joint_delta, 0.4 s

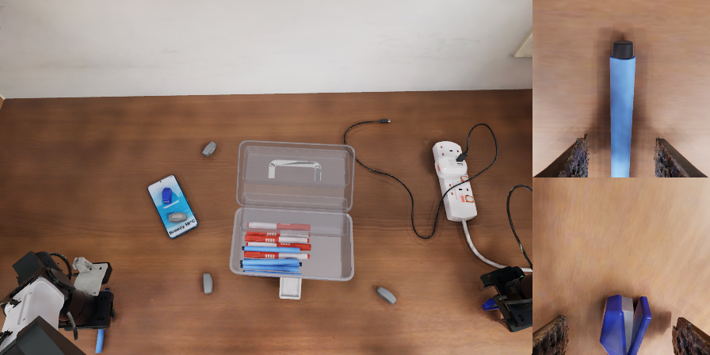R joints -44 96 48 -44 0 30, 184 -424 18, -1 2 -100, -96 -29 1, 63. L joints 44 92 44 -44 -1 43, 162 414 15, -2 -1 -100, 4 -100 1, 39. Camera 58 47 878, 45 1 -89, 0 -100 -2

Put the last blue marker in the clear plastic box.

R500500500500500500501 L498482518467504499461
